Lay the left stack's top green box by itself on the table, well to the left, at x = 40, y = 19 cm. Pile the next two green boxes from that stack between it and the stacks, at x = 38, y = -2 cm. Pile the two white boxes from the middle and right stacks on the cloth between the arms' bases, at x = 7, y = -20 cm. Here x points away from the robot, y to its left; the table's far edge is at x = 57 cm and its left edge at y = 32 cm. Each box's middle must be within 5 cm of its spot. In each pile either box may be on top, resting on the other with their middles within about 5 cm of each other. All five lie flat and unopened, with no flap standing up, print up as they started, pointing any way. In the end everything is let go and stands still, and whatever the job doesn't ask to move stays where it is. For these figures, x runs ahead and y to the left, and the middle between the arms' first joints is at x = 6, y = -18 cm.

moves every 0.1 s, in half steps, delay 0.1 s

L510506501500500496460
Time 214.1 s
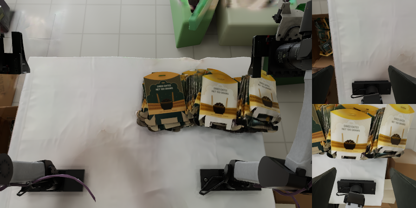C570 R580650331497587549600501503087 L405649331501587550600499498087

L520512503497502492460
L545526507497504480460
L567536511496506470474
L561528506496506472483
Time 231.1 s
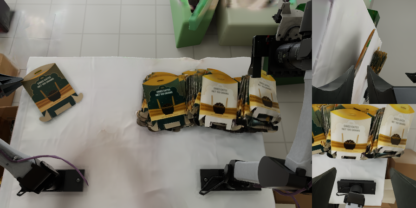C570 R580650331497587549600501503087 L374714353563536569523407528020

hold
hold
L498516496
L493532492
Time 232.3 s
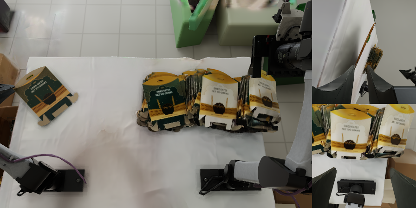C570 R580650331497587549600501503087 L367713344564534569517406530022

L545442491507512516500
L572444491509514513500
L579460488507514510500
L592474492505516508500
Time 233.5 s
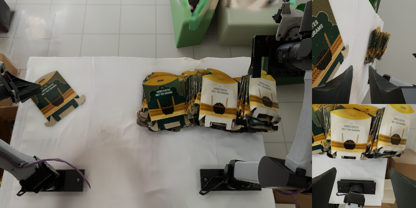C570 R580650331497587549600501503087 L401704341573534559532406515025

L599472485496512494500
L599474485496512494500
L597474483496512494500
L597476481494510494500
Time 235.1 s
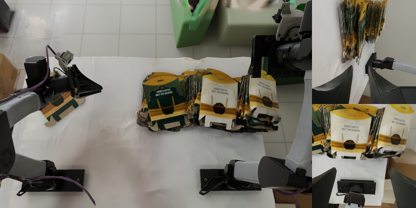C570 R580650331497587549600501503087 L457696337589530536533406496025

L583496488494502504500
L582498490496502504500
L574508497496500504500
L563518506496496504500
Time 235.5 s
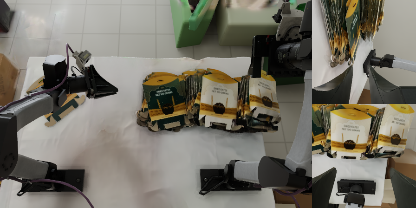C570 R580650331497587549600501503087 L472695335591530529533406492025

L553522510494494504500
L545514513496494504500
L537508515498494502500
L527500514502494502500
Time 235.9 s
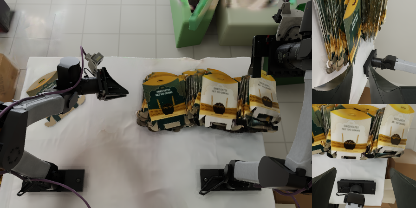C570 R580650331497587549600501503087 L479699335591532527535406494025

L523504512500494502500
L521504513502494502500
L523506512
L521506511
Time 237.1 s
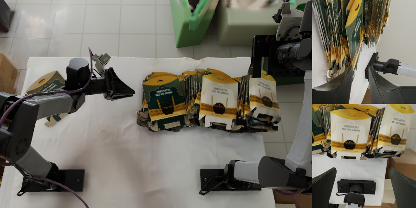C570 R580650331497587549600501503087 L484702336591532528535407494025

L508494505
L504496506
L502496504
L500496502
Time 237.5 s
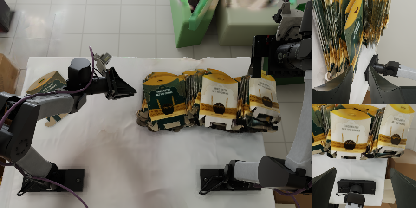C570 R580650331497587549600501503087 L485702337590533529536407494025

hold
hold
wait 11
L503512508502504494500
L505524518501506488500
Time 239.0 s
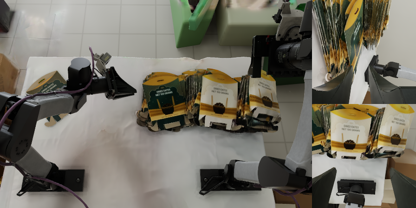C570 R580650331497587549600501503087 L485701338590530531534407491025

L503534512495506492500
L502548504485506493500
L503538508491504493500
L501542512489504493500
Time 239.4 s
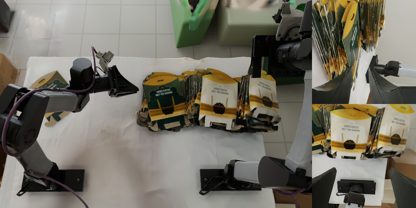C570 R580650331497587549600501503087 L487704340593525528529405487025

L499542510487502493500
L497532508490502495500
L496530506488500497500
L498528506490500499500
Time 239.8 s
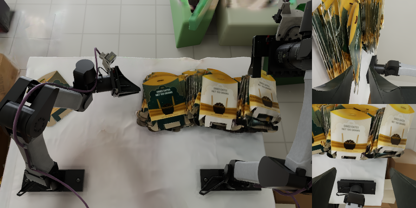C570 R580650331497587549600501503087 L488707341594521526525404487025

L501530508490500499500
L503534508490500501500
L500530504490500501500
L498526502492500501500
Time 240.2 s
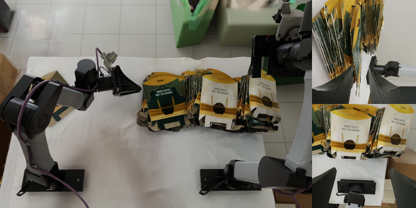C570 R580650331497587549600501503087 L489709343594520526524404488025

L496522500492498501500
L496522500492498501500
L494522500492498503500
L494524500490498503500
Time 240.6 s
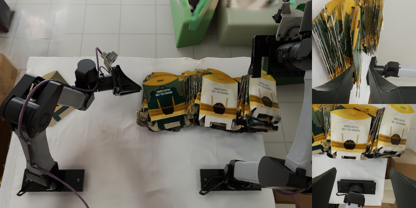C570 R580650331497587549600501503087 L489709343595520526524404487025

L496520498492500503500
L498514498
L498506500
hold
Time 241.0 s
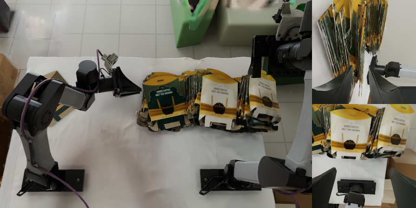C570 R580650331497587549600501503087 L489711343594522525525404490025

hold
hold
L504502502
L510502503
L512502503
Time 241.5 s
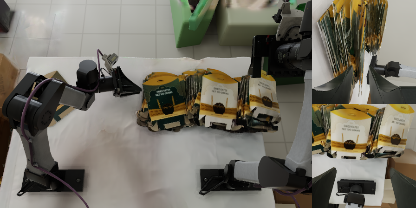C570 R580650331497587549600501503087 L489712343594522525525404491025

L514500503
L516502505
L518502503
L520504505
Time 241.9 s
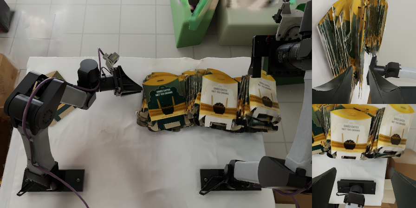C570 R580650331497587549600501503087 L491712344595521524524403491025

L521502507
L519502507
L518502505
L521502507
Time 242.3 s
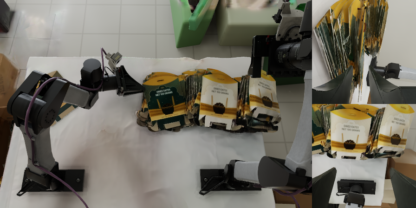C570 R580650331497587549600501503087 L493712344595521524524403491025

L521502507
L521500507
L521502507
L518502505
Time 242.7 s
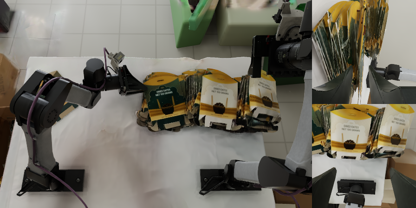C570 R580650331497587549600501503087 L495712345595521524524403491025

L521502507
L521502507
L521502507
L520502505
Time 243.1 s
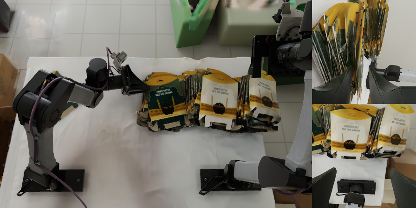C570 R580650331497587549600501503087 L497712345595521524524403491025

L521502507
L519502507
L514502505
L508502503
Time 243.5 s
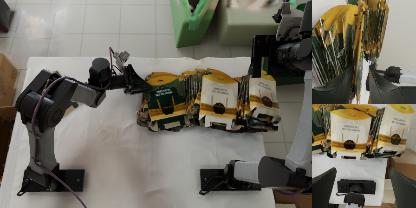C570 R580650331497587549600501503087 L500713346595521524524403491025

L506502502
L506502502
L506502502
L506500502
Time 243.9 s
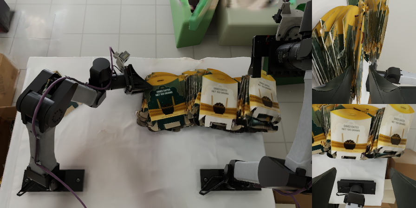C570 R580650331497587549600501503087 L500713346595522524524403491025

L504500502
hold
hold
L500498500502500500476
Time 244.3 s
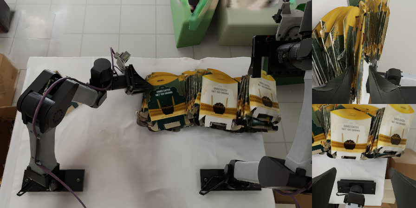C570 R580650331497587549600501503087 L500713346594522525525404491025

L500498500500500500476
L500498500500500500490
L500500498500500500494
L500500498500500500494
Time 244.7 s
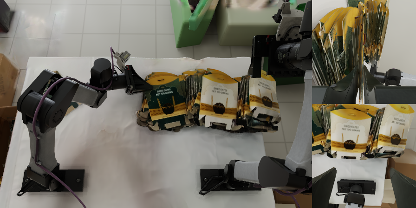C570 R580650331497587549600501503087 L500713346594522526525404491007

L500500498500500500494
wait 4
L494478498492498499493
L488456499484496499494
L472430500478494500494
L458410505476494498494
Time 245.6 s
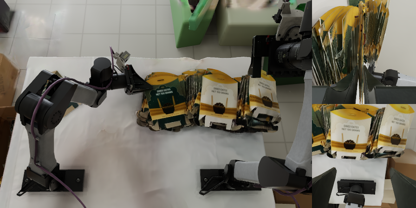C570 R580650331497587549600501503087 L500711345593526525527404500008

L437416510484496497494
L417428518492496497494
L429446513
L430462509506504498493
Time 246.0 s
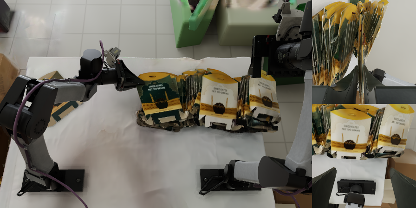C570 R580650331497587549600501503087 L491704348591531526528405513008

L424472503508508499494
L416474508510508499493
L413468512516508497493
L411472514518508499493
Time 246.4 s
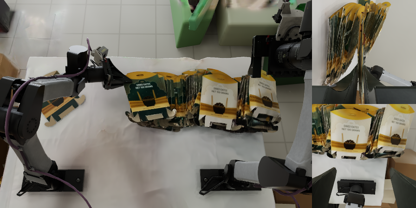C570 R580650331497587549600501503087 L478704349591534525530406518008

L413476516518506501493
L411480518520506503493
L409486518520506505493
L411486522522506504493
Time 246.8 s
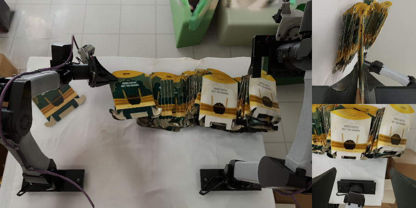C570 R580650331497587549600501503087 L464704350591536522532408521008

L411500524524506504493
L415510522522508500493
L427514517520508499493
L437520514520506499493
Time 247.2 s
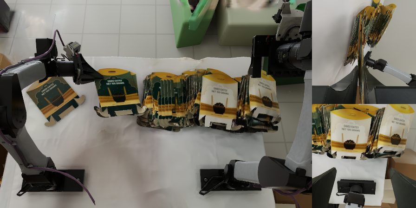C570 R580650331497587549600501503087 L451706353589540523536409520008

L449518514520506497493
L457514511518506495493
L467506510516504493493
L472502508514504493493
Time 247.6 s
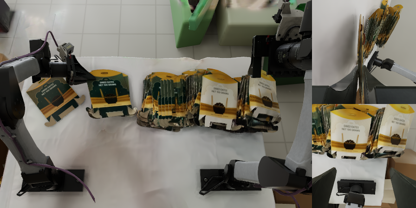C570 R580650331497587549600501503087 L444712354588541523538409515008

L478498508511502491493
L478498508509502491493
L480498507507500491493
L479500510507500491493
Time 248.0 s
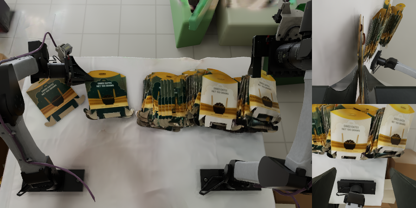C570 R580650331497587549600501503087 L442714354589540523538408513008

L478504508506500494493
L476506508506500494493
L480504507506498496493
L482502505
